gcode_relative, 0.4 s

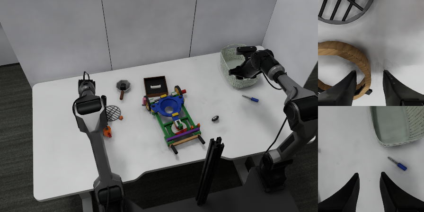R 363 -288 210, 44 -1 -90, -9 -100 -3, 28. L 422 378 22, 3 21 -98, -98 18 1, 35. Camera -433 230 1231, 57 -12 -81, -21 -98 0

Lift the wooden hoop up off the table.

T1 G91 G1 X0.0 Y0.0 Z0.0 A0.0 B0.0 C0.0 S28.5
T2 G91 G1 X0.4 Y0.3 Z-0.7 A0.0 B0.6 C-0.1 S29.9
